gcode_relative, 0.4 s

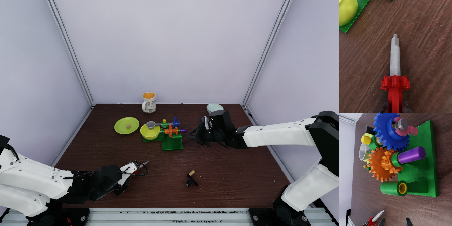R 308 -97 130, 47 70 -54, 2 -62 -78, 20. L 169 180 36, 68 -40 -62, -71 -59 -39, 13. Camera -171 6 665, 77 -1 -63, 0 -100 1

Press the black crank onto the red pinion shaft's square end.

T1 G91 G1 X-38.5 Y11.8 Z3.2 A-19.1 B-15.8 C12.7 S18.7
T2 G91 G1 X64.3 Y-52.1 Z72.4 A-5.1 B-8.4 C-20.1 S0.0
